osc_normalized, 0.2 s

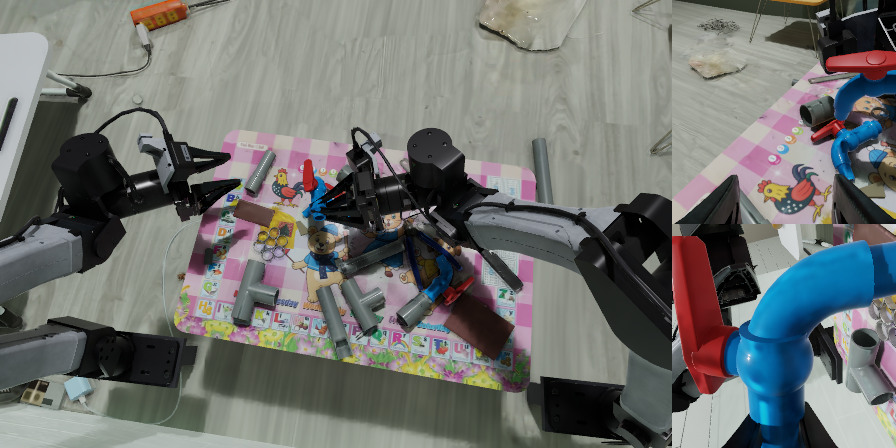R 251 75 121, -23 96 -15, -17 -20 -97, 17. L 299 230 130, 47 -84 -27, -87 -49 0, 46. Camera 53 2 726, 28 8 -96, 10 -99 -5

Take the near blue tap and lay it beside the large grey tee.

[-0.001, 0.017, 0.023, 0.085, -0.066, 0.059, 1.00, -0.036, -0.156, -0.041, -0.043, -0.172, -0.155, 0.08]
